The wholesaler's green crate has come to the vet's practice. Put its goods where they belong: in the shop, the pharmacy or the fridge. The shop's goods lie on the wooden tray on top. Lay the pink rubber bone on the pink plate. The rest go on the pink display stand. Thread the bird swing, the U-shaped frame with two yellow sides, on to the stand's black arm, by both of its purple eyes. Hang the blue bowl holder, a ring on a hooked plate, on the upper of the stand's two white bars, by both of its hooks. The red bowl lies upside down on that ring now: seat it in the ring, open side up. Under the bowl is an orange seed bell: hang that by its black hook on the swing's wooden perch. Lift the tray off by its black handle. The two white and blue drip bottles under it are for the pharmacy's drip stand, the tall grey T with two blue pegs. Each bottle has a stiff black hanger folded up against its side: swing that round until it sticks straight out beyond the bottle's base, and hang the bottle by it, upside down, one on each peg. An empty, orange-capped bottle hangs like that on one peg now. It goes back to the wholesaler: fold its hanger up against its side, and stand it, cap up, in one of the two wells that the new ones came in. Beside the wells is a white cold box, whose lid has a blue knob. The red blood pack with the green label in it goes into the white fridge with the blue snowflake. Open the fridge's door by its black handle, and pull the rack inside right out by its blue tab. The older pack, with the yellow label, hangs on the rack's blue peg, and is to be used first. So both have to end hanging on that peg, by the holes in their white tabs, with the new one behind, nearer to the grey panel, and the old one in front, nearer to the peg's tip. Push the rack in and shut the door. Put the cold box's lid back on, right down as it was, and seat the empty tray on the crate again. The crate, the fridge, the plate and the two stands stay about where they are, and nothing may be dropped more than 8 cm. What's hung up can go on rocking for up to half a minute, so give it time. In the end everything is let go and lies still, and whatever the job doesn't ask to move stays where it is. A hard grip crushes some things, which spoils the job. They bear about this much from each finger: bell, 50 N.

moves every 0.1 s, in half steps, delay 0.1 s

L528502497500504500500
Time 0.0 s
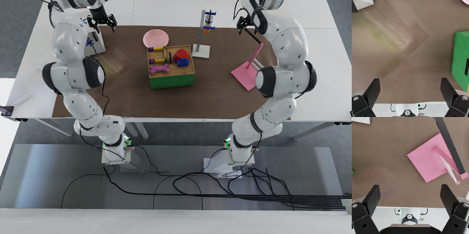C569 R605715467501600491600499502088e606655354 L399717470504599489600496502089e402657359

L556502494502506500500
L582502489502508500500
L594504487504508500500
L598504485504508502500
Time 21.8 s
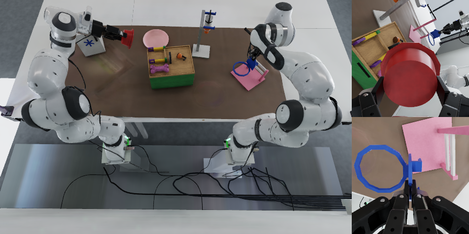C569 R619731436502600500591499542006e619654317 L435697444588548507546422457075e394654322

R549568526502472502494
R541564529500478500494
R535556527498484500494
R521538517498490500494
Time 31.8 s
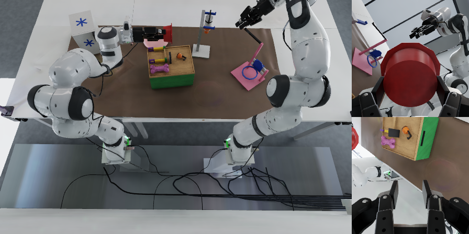C569 R579682450435575491572565524040e614653340 L492688442600499504501411454075e398653329

R423440487485516523500 L591510527501492474490
R423440485485516523500 L593508529501492476490
R423440483485516523500 L593506533501492476490
R421444479485516523500 L595504535503492476490
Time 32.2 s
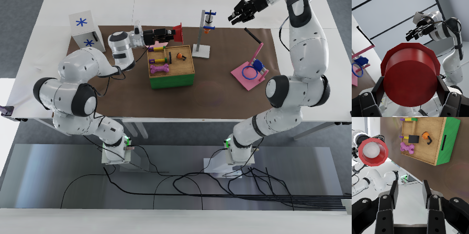C569 R567674451425566491564575516040e613653340 L505687442599486504489412454075e401652334

R419448477485516523500 L597506537503492476490
R443466474489512516500 L569510536501494482490
R447476470489510514500 L565510534501494482490
R449482470488508512500 L557506534501494482490
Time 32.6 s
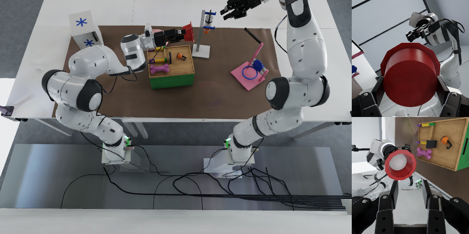C569 R556667451419558494557582510040e613653339 L518686442597477504481414453075e406653341

R447484470488508512500 L557504530501492482490
R461488471490506508500 L545508528500494486490
R469498471492506506500 L539510527500494488490
R475502473492504504500 L533510529500492488490
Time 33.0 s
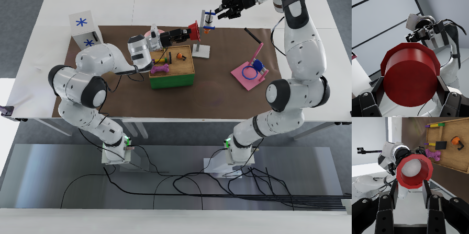C569 R549666451416553494553584507040e612653338 L525685443595470503475415453075e409654345

R477506471492504502500 L531510529502492490490
R477506471492504502500 L531512527502492490490
R477504473494504502500 L531512525500492490490
R479502473494504502500 L529512527500492490490
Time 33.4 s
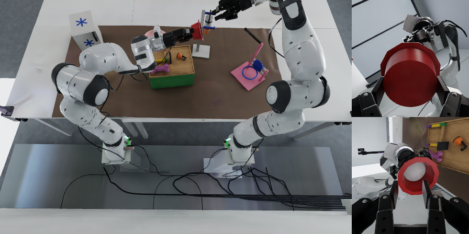C569 R545668451415553495553585507040e612653337 L528685443594467503472416453075e411654348

R481502471494502502500 L529514525500492490490
R483500471494502502500 L527514525500492492490
R487498472494502502500 L521514525500492494490
R491496474494502502500 L515514525500492494490
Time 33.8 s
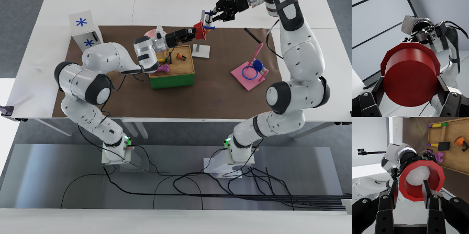C569 R543669450415553495552585506040e612652336 L531684443593464503470417453075e412655349

R495494474494502502500 L509514528500492494490
R497492474494502502500 L507516526500492496490
R499492474494502502500 L507516526500492496490
R499492474494502502500 L507516526500492496490
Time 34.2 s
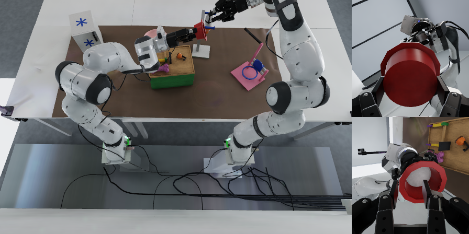C569 R542670450415552495552585506040e612652336 L532684443593464503470417453075e413655350

R499492478494502502500 L507514522500494496490
R501494484 L507512516
R502498492 L504504508
hold
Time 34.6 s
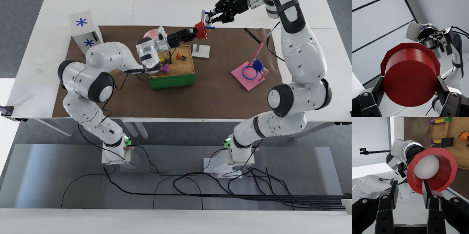C569 R542668447414551494551586504040e613652334 L533687446592462506470418452075e414656352

R502504504 L496496500
R502504506 L496494498
R500502506 L496496496
R500500504 L498498496
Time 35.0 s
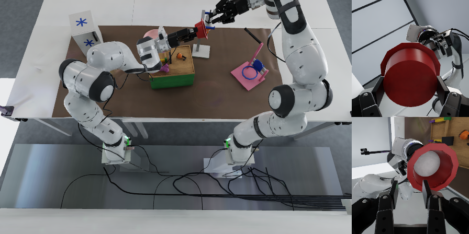C569 R542669447414551494551586503040e614652333 L533686447592462506469418452075e415656353

R498500504 L498498494
R500500504 L498498496
R500500504 L496498496
R500500506 L496498496
R500500506 L496498496
R500500506 L496498496
R500500506 L496498496
R500500506 L496500496
R500500504 L496500496
L498502496
L498504496
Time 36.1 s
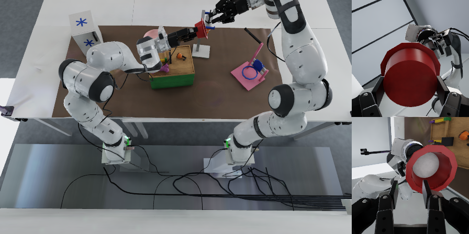C569 R542669447414551494551586503040e614652334 L533686447592462506469418451075e414656353

L498504498
L498504498
hold
hold
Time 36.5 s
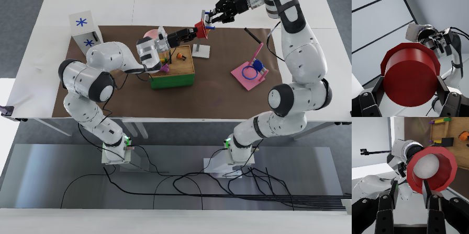C569 R542668447414551494551586503040e613652334 L533686446592462506469418452075e414656353

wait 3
R486512496502500498500
R472518495
R470520495
R466526495
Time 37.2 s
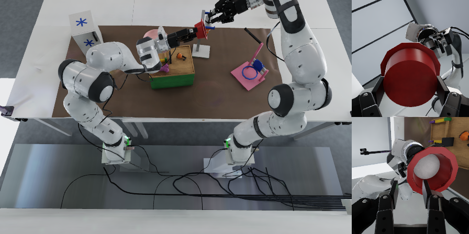C569 R541669447414552494551586504040e613652334 L533686446592462506469418452075e414656352

R468528495502504498500
R470526495
R474524493
R478520491
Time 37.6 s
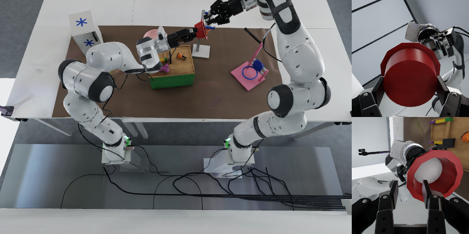C569 R536671447415552494552585504040e613652334 L533686446592462506469418452075e414656352

R482518491
R482516491
R480516491
R482514491
